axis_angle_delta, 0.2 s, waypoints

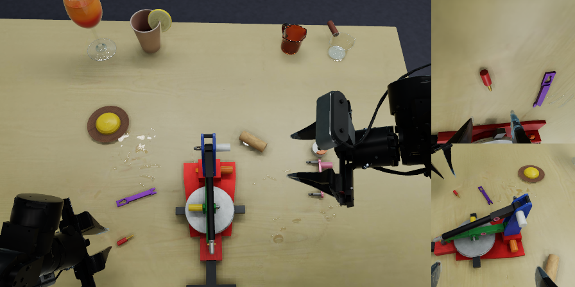R 377 -142 228, 12 86 -49, 98 -18 -8, 69. L 277 195 70, 30 -32 -90, 91 36 18, 30. Camera 158 -11 746, 42 0 -91, -1 -100 0

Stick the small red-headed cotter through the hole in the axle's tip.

right position: 0.0 0.0 0.0; gripper: 7.0
left position: -0.7 0.1 -0.4; rotation: -0.66 0.61 0.44 6.5; gripper: 2.8
